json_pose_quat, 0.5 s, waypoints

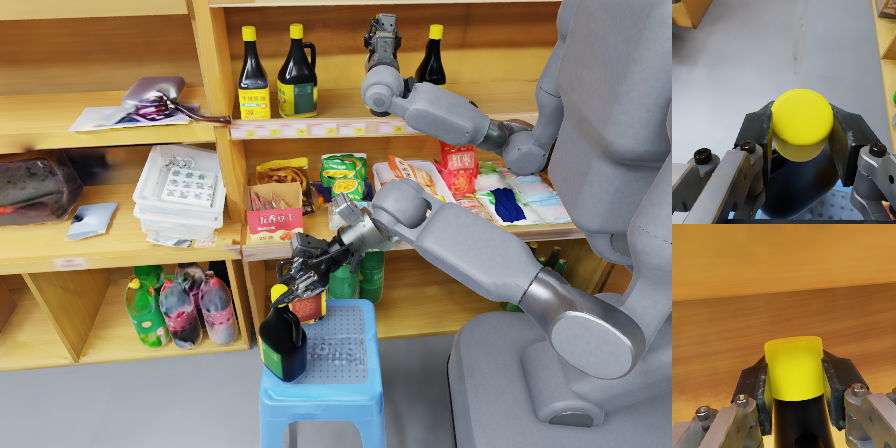R 404 -556 583, 4 -96 27, -100 -4 1, 31. L 578 132 242, 77 25 -59, 31 -95 0, 31. Camera 397 704 870, 8 -79 -61, -99 -10 -1
{"right": {"position": [0.404, -0.556, 0.583], "rotation": [0.553, 0.438, -0.418, 0.573], "gripper": 0.031}, "left": {"position": [0.578, 0.132, 0.242], "rotation": [0.072, -0.881, -0.137, -0.446], "gripper": 0.031}}

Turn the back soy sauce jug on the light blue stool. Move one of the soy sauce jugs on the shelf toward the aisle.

{"right": {"position": [0.429, -0.537, 0.585], "rotation": [0.521, 0.458, -0.394, 0.603], "gripper": 0.000}, "left": {"position": [0.577, 0.130, 0.243], "rotation": [0.036, -0.890, -0.071, -0.449], "gripper": 0.000}}
